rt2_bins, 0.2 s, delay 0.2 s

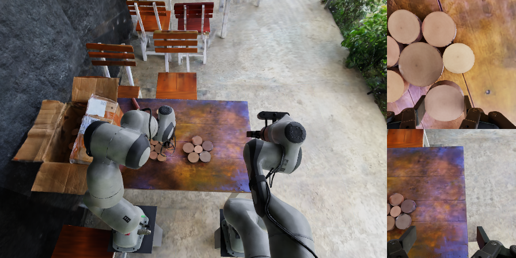R 350 -345 385, 46 -1 -89, 0 -100 1, 87. L 455 122 50, -1 2 -100, 95 -30 -2, 56. Camera -149 -35 1277, 50 1 -86, 4 -100 1

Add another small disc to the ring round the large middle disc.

0 128 128 128 128 128 128 0 118 125 121 128 129 149 211
